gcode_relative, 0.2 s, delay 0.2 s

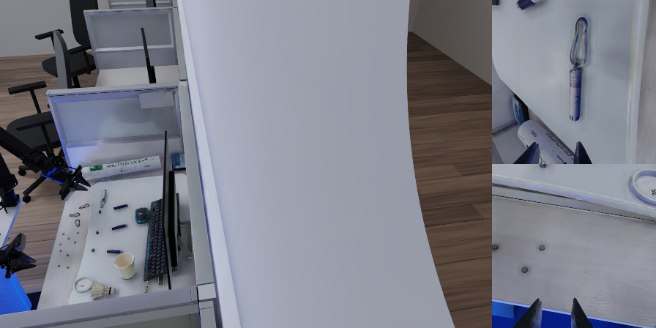R 241 -185 101, 79 13 -60, 19 -98 3, 21. L 387 205 130, 74 6 -67, -67 -4 -74, 24. Camera 874 -1278 1305, 13 79 -60, 99 -16 0

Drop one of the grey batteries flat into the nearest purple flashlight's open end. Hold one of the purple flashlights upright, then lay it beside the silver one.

T1 G91 G1 X2.3 Y16.3 Z-1.3 A-2.1 B3.5 C1.5 S21.1
T2 G91 G1 X13.7 Y-8.5 Z-0.5 A5.1 B3.6 C-5.2 S23.9
